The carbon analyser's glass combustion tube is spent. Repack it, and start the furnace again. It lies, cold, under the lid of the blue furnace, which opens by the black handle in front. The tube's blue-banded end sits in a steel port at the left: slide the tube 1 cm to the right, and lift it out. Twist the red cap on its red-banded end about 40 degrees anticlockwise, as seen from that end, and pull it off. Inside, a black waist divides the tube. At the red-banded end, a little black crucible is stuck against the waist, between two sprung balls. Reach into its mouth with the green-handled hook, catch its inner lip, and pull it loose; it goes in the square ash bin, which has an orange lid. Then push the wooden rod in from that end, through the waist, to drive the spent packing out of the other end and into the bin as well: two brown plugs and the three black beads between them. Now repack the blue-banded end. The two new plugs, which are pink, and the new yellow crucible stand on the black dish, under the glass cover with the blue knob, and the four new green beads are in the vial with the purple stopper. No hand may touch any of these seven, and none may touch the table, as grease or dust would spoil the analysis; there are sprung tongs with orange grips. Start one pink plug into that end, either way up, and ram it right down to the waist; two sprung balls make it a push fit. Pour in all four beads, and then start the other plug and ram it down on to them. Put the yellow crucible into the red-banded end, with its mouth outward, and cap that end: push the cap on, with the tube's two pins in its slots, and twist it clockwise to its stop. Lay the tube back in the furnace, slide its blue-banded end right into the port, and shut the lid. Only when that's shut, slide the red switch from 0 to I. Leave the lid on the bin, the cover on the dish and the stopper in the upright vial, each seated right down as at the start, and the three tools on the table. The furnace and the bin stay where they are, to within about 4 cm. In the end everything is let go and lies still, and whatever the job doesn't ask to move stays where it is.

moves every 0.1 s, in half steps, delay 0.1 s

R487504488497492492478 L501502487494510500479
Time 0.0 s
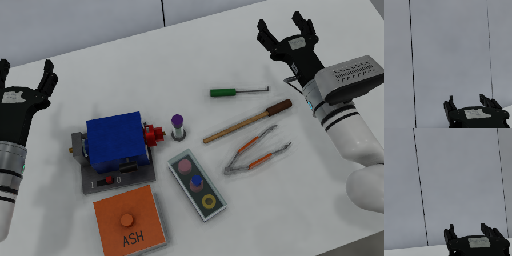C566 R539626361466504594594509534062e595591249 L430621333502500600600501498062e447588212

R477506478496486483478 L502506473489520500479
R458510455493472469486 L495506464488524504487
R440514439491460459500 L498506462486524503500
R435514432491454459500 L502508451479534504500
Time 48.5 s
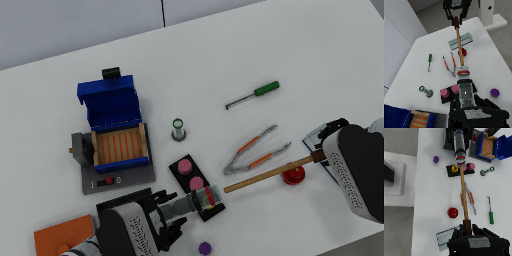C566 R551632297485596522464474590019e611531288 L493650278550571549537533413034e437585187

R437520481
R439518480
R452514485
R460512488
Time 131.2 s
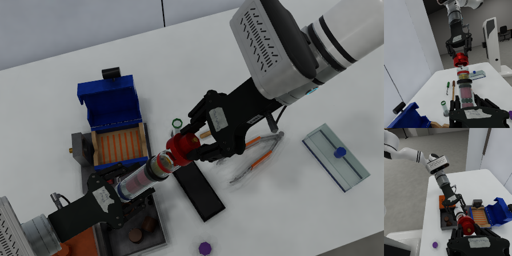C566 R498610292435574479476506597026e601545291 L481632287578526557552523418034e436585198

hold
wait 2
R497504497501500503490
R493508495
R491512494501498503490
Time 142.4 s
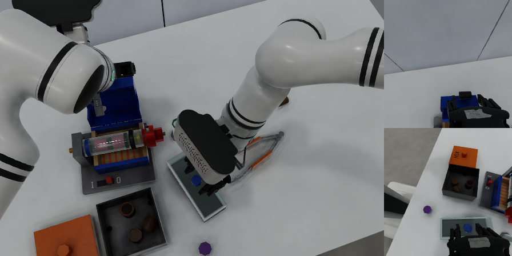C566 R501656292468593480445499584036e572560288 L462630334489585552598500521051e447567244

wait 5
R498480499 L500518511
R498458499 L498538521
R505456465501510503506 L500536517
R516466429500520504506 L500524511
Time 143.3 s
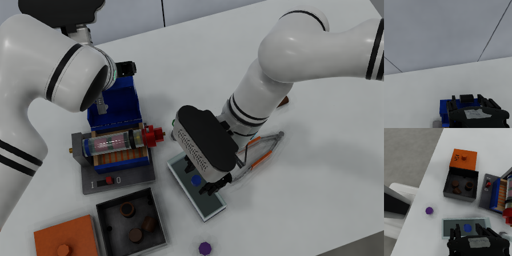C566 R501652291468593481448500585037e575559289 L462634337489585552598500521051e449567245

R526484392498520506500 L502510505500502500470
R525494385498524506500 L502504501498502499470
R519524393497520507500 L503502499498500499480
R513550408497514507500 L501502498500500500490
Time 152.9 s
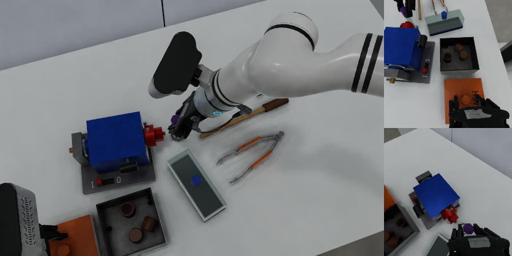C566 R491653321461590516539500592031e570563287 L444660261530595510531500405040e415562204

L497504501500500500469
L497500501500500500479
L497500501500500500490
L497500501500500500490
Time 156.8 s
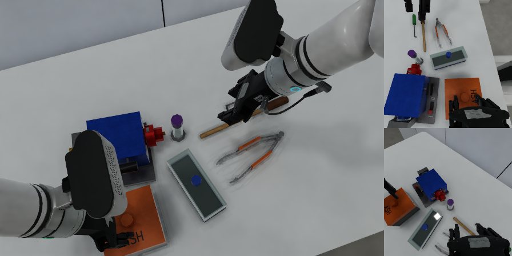C566 R515635321461590516539500592040e597553290 L470644272530595509531499405041e418560219

L413440475
L432462481
L466484488
L486496497
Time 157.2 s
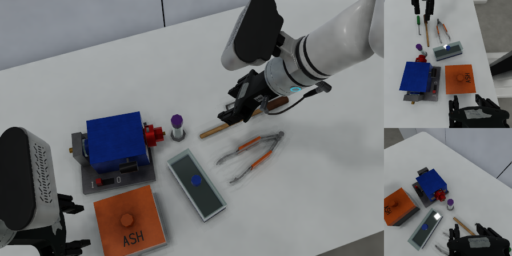C566 R515635321461590516539500592040e597553290 L457634268530595510531500405041e412551212

hold
hold
hold
hold
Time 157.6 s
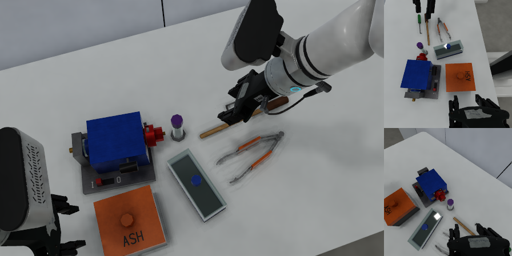C566 R515635321461590516539500592040e597553290 L456633268530595510531500405041e411550211

hold
hold
hold
hold
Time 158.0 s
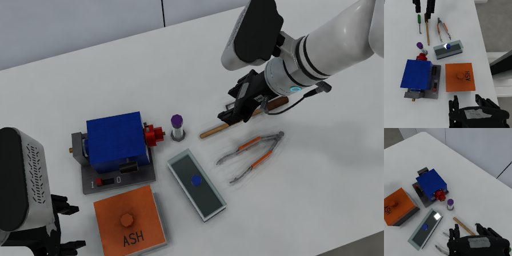C566 R515635321461590516539500592040e597553290 L456633268530595510531500405041e411550211

hold
hold
hold
hold
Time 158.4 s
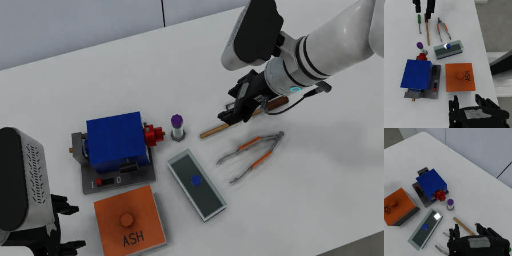C566 R515635321461590516539500592040e597553290 L456633268530595510532500405041e411550211

done
